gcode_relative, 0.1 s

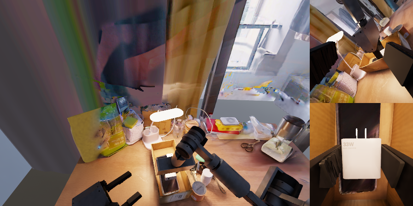R 502 -69 46, 34 6 -94, 18 -98 0, 52. L 374 76 173, 62 -79 5, -45 -40 -79, 72. Base. Camera 123 1 688, 82 -1 -57, -1 -100 0

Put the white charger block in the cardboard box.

T1 G91 G1 X0.6 Y0.7 Z-0.5 A0.1 B-0.1 C0.0 S11.2
